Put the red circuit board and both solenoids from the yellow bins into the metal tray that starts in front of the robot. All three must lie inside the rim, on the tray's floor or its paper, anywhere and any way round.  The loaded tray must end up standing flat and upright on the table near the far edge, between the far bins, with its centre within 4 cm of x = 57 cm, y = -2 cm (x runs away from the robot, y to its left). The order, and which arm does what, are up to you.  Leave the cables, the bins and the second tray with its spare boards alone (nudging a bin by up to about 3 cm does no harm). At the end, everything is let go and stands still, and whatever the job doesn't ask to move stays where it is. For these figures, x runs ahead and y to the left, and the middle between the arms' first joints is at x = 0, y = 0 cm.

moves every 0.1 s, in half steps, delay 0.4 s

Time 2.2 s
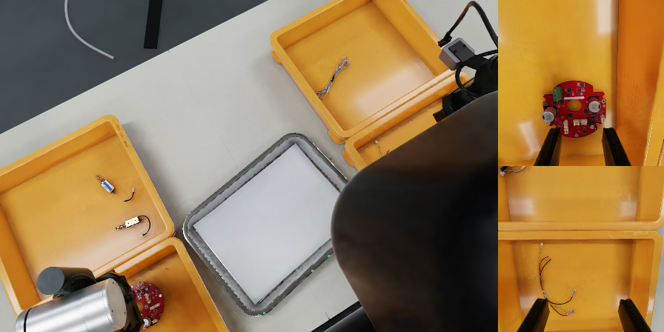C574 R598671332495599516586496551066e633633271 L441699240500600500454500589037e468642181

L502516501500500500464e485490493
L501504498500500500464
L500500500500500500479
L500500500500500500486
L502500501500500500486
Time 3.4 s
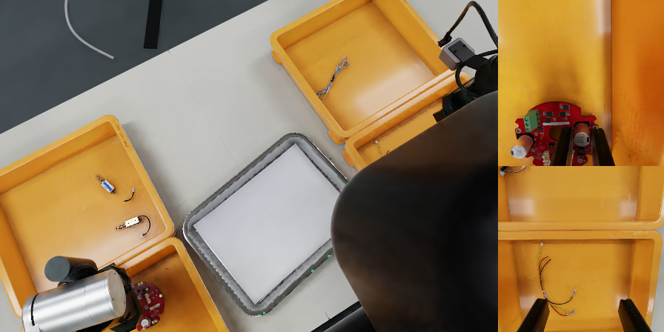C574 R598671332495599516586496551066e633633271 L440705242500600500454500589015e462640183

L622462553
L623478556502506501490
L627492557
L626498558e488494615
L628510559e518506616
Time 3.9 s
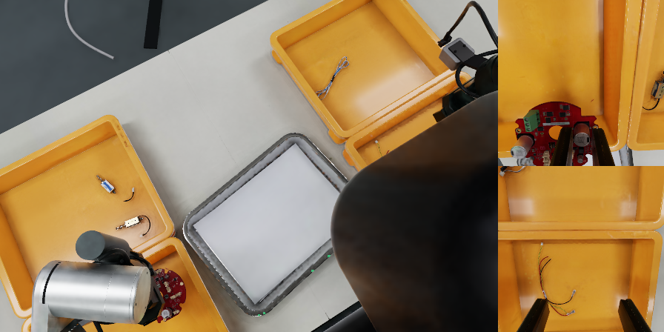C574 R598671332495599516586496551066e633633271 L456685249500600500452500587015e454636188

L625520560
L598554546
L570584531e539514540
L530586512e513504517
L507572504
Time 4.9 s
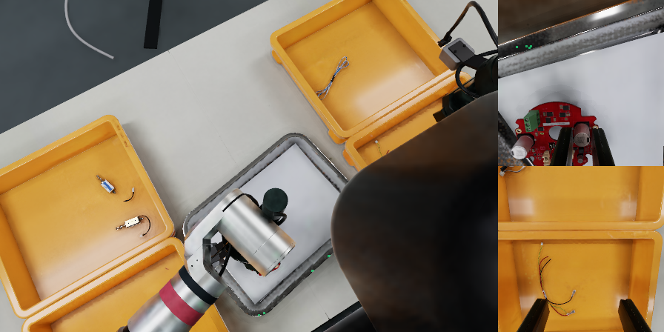C574 R598671332495599516586496551066e633633271 L500704269500600501454500589015e459639219

hold
L502498501500500500521
L502498501500500500521
L500498500500500500517
hold
hold
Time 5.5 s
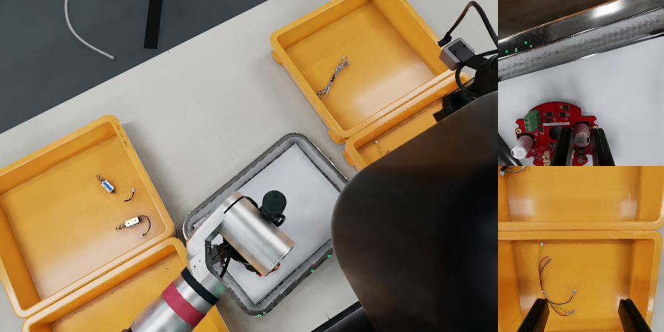C574 R598671332495599516586496551066e633633271 L501707268500600500454500589017e460640218

hold
L500478500
L500456500
L481430507
L463416510500502500500
L424430521500504500500e430444518
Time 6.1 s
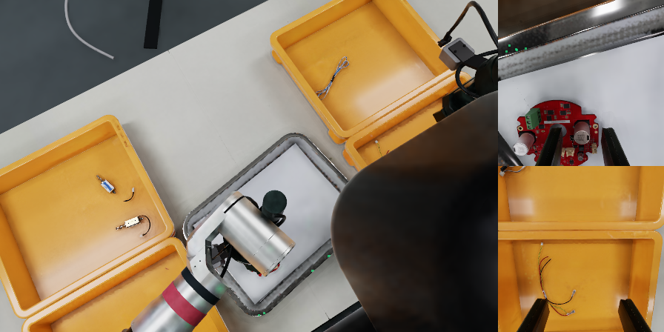C574 R598671332495599516586496551066e633633271 L501706268500600500454500589035e459639219

L397448526498504499500e418428508
L375468532499504502500
L378482531498504499500
L376494527
L376496527498500499500
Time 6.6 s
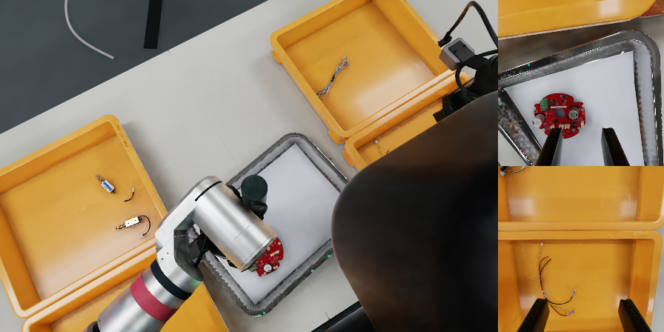C574 R598671332495599516586496551066e633633271 L490690270501600498456502590035e451632221

L377504525496502500500e468454502
L376506527497502501500e478460510
L385518523497504501500
L399530520
L444542511498500499500
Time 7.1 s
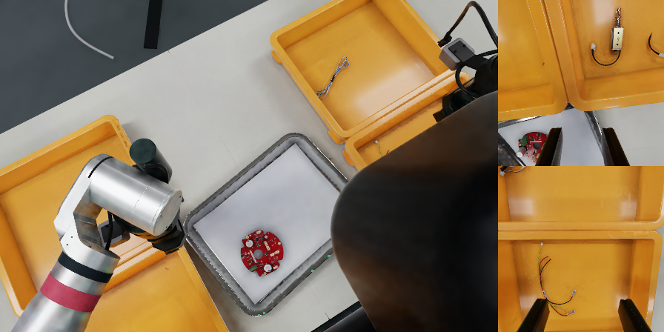C574 R598671332495599516586496551066e633633271 L459687277502600496460504592035e438620219

L484548504
L502532501
L499510497
hold
hold
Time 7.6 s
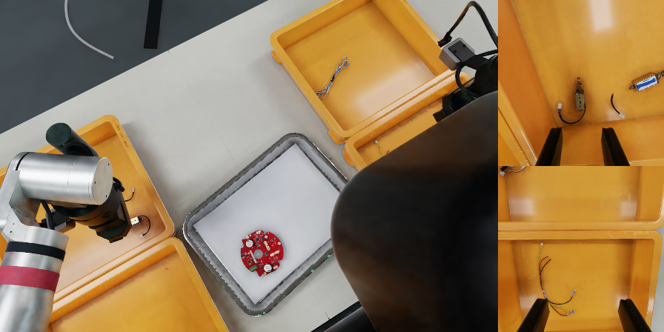C574 R598671332495599516586496551066e633633271 L436694281502600494463506593035e437615222

L501520498
L500540496
L502552492
L501550494
L503540495
L503530495
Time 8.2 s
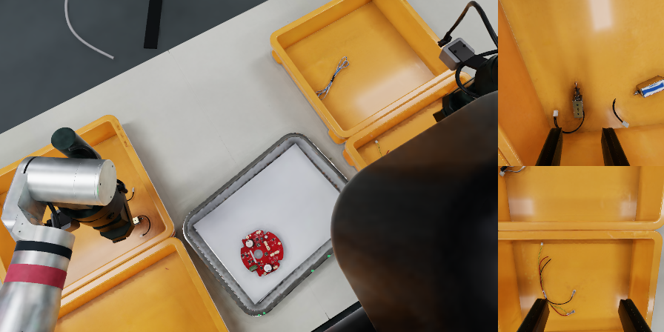C574 R598671332495599516586496551066e633633271 L436699281502600494463506593035e438618223

L501518498498500499466
L501508498498500499466
L502500501501500498479
L503500502501500498489
L502500501500500500489
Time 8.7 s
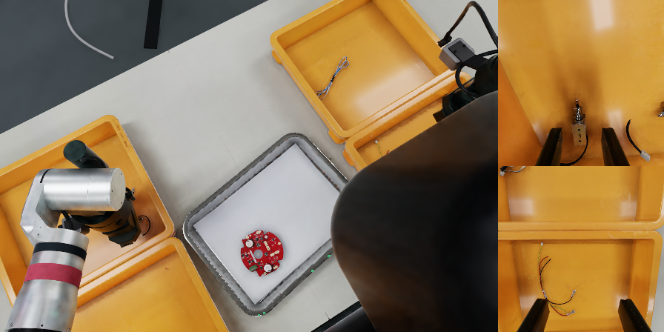C574 R598671332495599516586496551066e633633271 L436709280502600494463507593028e442621224

L501500503500500500489
hold
hold
hold
hold
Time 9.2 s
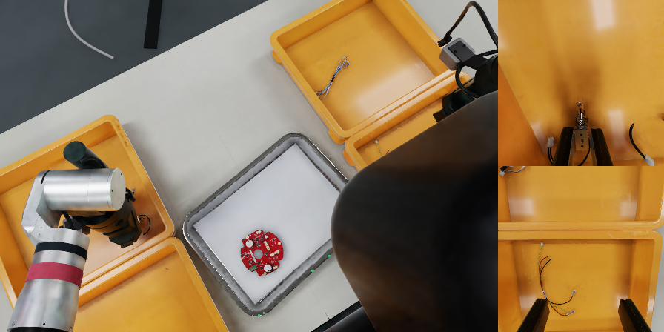C574 R598671332495599516586496551066e633633271 L436710280503600493463507593013e442621225

L500476500
L500452500
L503414502
L512390503
L546392509
L577404512
L610434516
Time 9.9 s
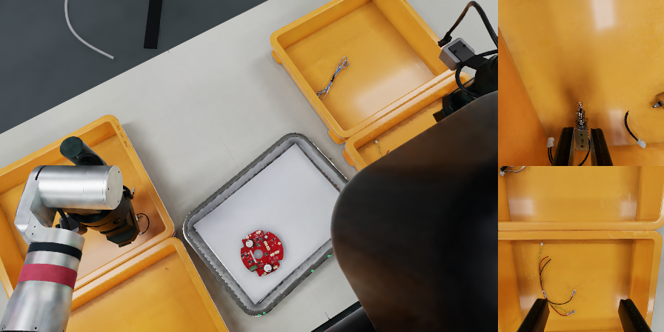C574 R598671332495599516586496551066e633633271 L437703280503600493463508593013e440619224

L620456519
L633482516
L632492518
L635504517
L634510519e552510565
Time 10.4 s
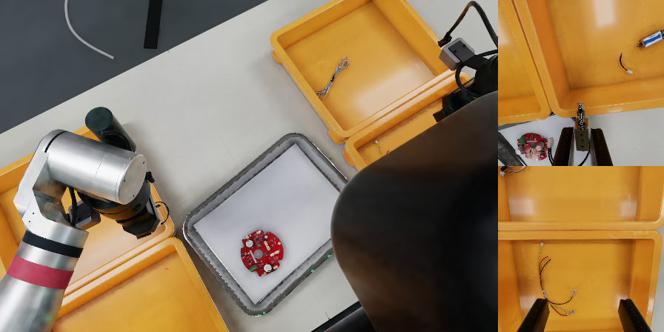C574 R598671332495599516586496551066e633633271 L455681282503600493462507592013e437614225

L627534514e558510559
L615554514
L571588506
L533608504
L505598496
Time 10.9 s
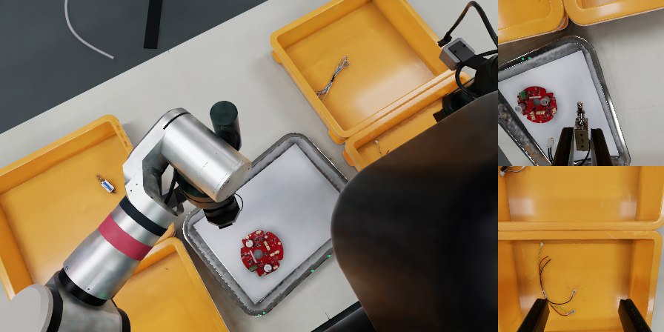C574 R598671332495599516586496551066e633633271 L489681287503600493462507592013e449620238

L503574495
L499548497
L500534496
L500516500
L499506497
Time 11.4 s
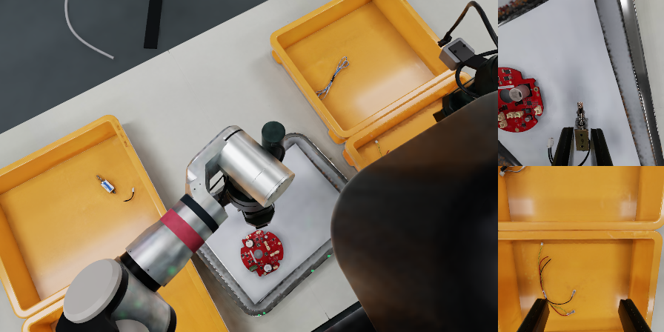C574 R598671332495599516586496551066e633633271 L502703288503600494463507593013e461627242

hold
hold
L500500500500500500524
L500500500500500500524
L500500500500500500518
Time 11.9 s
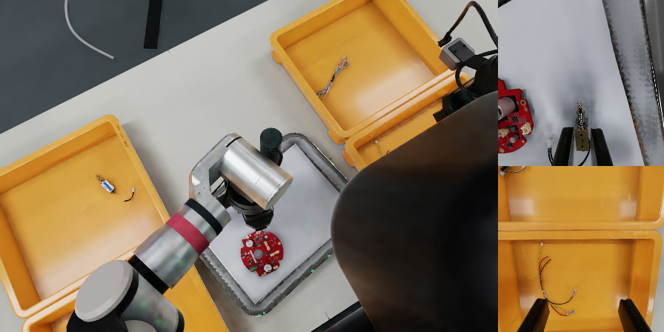C574 R598671332495599516586496551066e633633271 L502708288503600493463507593013e464629241

hold
hold
hold
L500478500
L500456500502502501500
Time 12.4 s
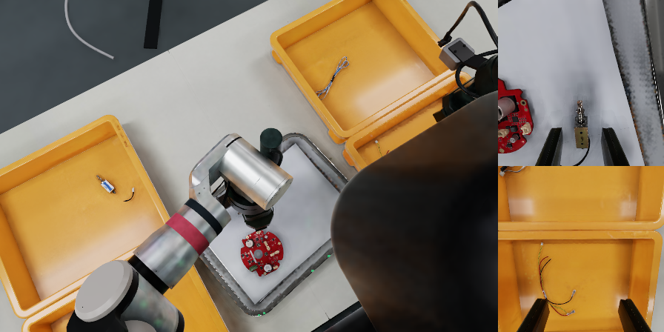C574 R598671332495599516586496551066e633633271 L502708288503600493463507593035e463629241

L482426506503510502500
L465410507503516502500
L425422515504528505500
L395442515505538508500
L376464515505540510500
L376478515506542509500
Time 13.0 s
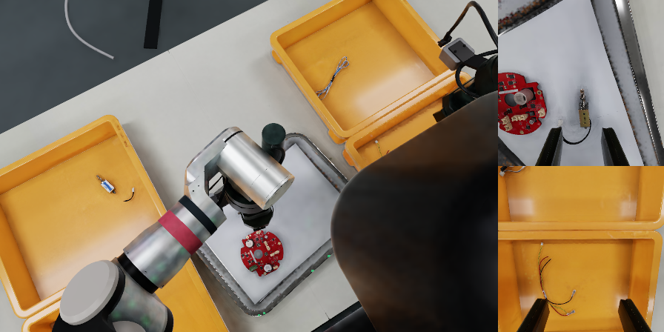C574 R598671332495599516586496551066e633633271 L500698288502600494468506594035e459626241

L373490516505540508500
L370496514504538509500
L370498514504538509500
L371500512505540508500
L371506515506540509500
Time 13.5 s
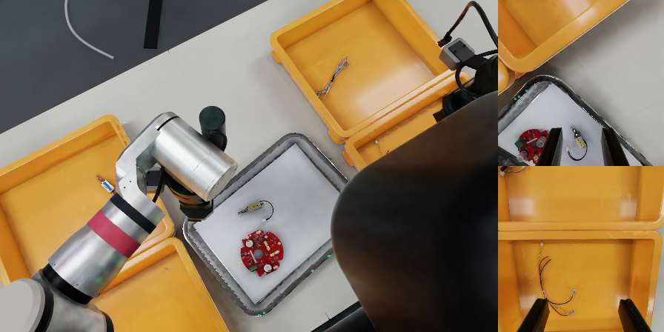C574 R598671332495599516586496551066e633633271 L473687292494600500505501600035e444615237

L372510513505540510500e484492476
L386524510504540509500e495504485
L396536514504538509500
L435546510500526507500
L474550505500516504500
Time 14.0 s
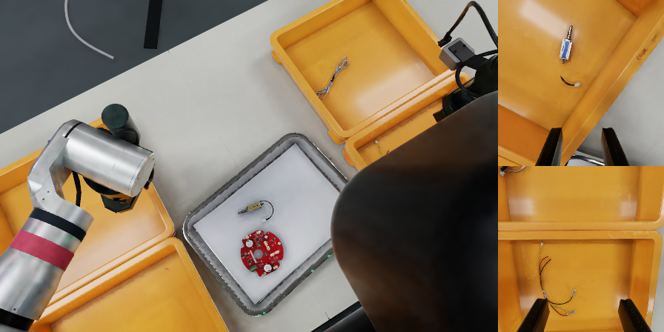C574 R598671332495599516586496551066e633633271 L440688296488599508544498590035e436608230

L496532502499508502500
L497510498
hold
hold
hold
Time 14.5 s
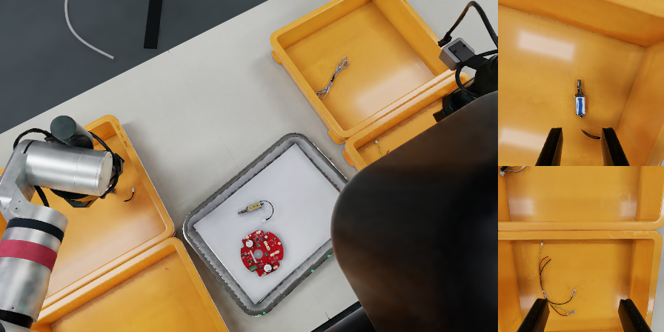C574 R598671332495599516586496551066e633633271 L423697299485598514566500575035e437610230

hold
L498520503
L499540506500502500500
L499550506
L495550504
L496540502
L499530502
L499516502501500498466
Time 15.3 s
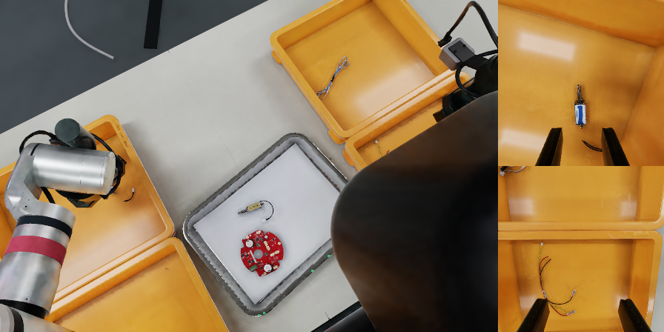C574 R598671332495599516586496551066e633633271 L422702300484598514566500575035e440613232

L502506501501500498466
L502502501501500498480
L502502501500500500487
L502502501500498500487
L503502499500500500487
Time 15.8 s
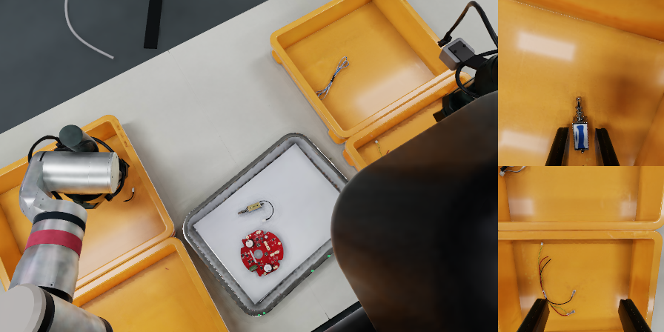C574 R598671332495599516586496551066e633633271 L421710301484598514567500575018e445617236

hold
hold
hold
hold
L499478497
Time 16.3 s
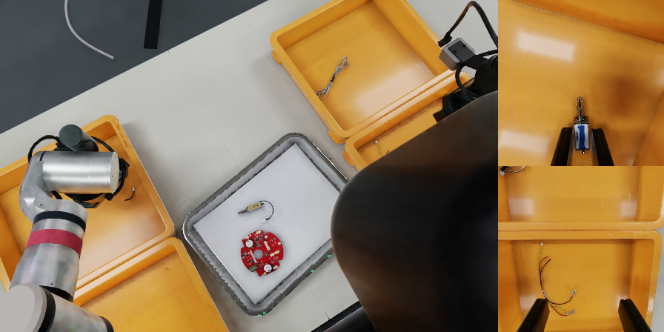C574 R598671332495599516586496551066e633633271 L421710301484598514566500575014e445616236

L497454498
L493416500502504501490
L498392503502506501490
L542402504503514499490
L586424505503522499490
L616460503502528501490
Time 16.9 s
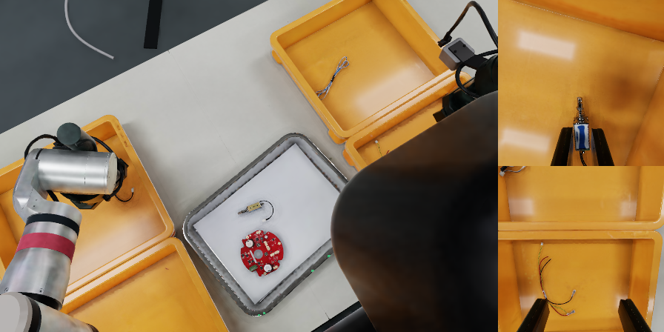C574 R598671332495599516586496551066e633633271 L422704299485598513567501574014e442614234

L620484503502528501490e511520502
L630496502500528500490e520532513
L632498503501526498490
L632496503501528498490
L629496504500528500490
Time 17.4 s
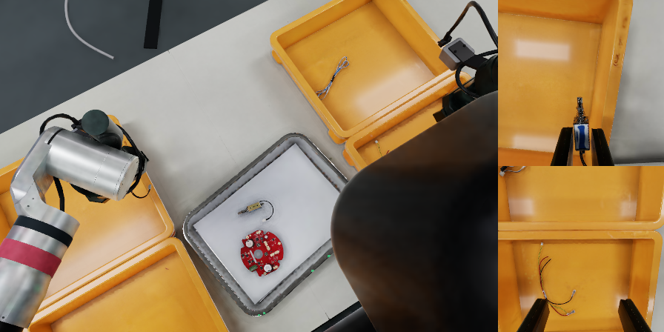C574 R598671332495599516586496551066e633633271 L440687299487598516579500562014e435607229

L631494505502528501490
L631494505502528501490
L631498505503530499490e559534541
L629500504503530499490e568536539
L629512499501528498490
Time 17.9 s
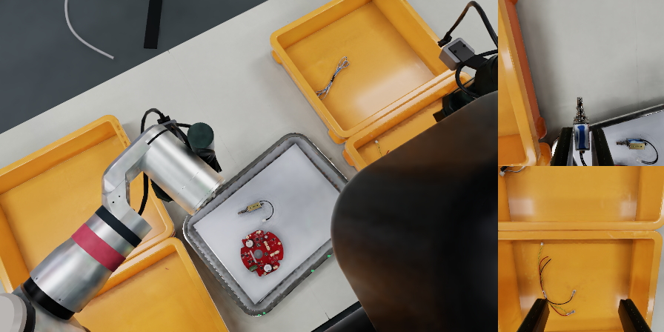C574 R598671332495599516586496551066e633633271 L473688299492598518591500541014e443614235

L627522503500528500490
L590552503502522501490
L558578505502516501490
L520580498499506502490
L507562500e526526488
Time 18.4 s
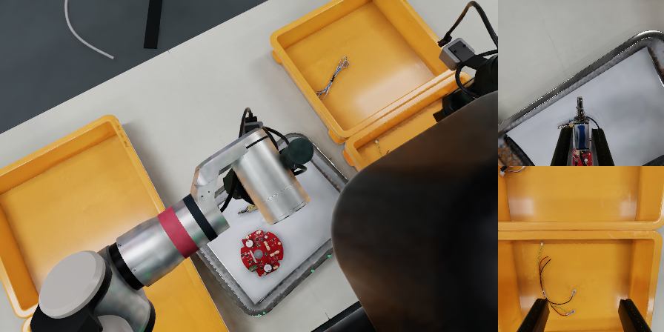C574 R598671332495599516586496551066e633633271 L507690299497598520599499516014e458622244

L496542502
L501528503
L499512506
L498502503
L498498503
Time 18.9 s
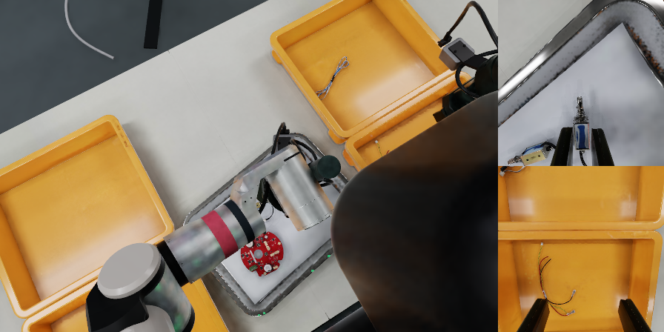C574 R598671332495599516586496551066e633633271 L517706299499598521600500506014e469628246

L498498503
L498498503
L498498503
L498498503
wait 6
L500500500500502500522
L500498500500502500522
L500498500500502500518
hold
hold
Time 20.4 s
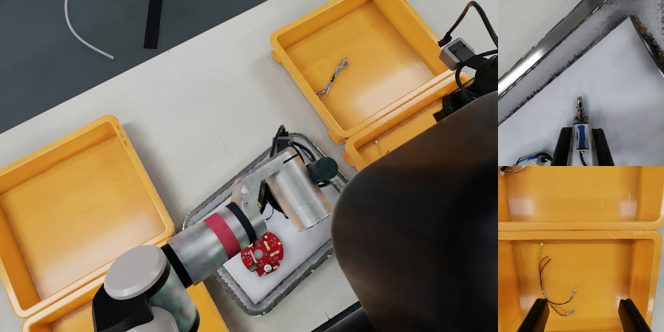C574 R598671332495599516586496551066e633633271 L517709299499598521600500507016e470630245

hold
L502478497499492497507
L503454495500484496507
L509452482499460490505
L515462464497438486500
L521478450495428485500
